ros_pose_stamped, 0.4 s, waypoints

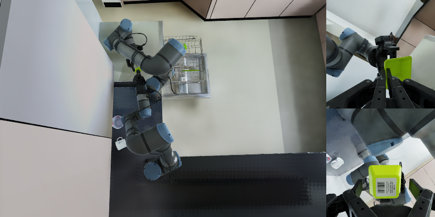R 80 -398 1145, -34 90 -28, -84 -16 52, 87. L 87 -372 1166, 16 -99 -2, -49 -7 -87, 4. Camera -76 141 2418, 0 -20 -98, -100 2 0
right_pose: {position: {x: 0.0803, y: -0.3982, z: 1.1453}, orientation: {x: -0.503, y: 0.620, z: 0.571, w: 0.189}}
right_gripper: {position: 0.0874}
left_pose: {position: {x: 0.0866, y: -0.3724, z: 1.1660}, orientation: {x: 0.239, y: -0.672, z: 0.690, w: 0.126}}
left_gripper: {position: 0.0038}

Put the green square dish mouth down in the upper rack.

right_pose: {position: {x: 0.0770, y: -0.3901, z: 1.1421}, orientation: {x: -0.502, y: 0.620, z: 0.572, w: 0.188}}
right_gripper: {position: 0.0875}
left_pose: {position: {x: 0.0865, y: -0.3724, z: 1.1660}, orientation: {x: 0.239, y: -0.672, z: 0.690, w: 0.126}}
left_gripper: {position: 0.0000}
